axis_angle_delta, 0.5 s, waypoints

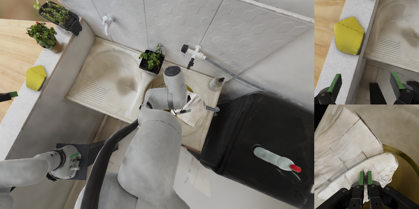R 361 -468 137, -27 -26 -93, -28 94 -18, 9. L 351 359 395, 48 0 -88, -1 -100 -1, 91. Camera 232 -336 929, 16 3 -99, 4 -100 -2

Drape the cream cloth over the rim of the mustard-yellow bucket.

right position: -0.7 -0.8 0.3; rotation: -0.60 0.65 0.47 0.3; gripper: 0.0
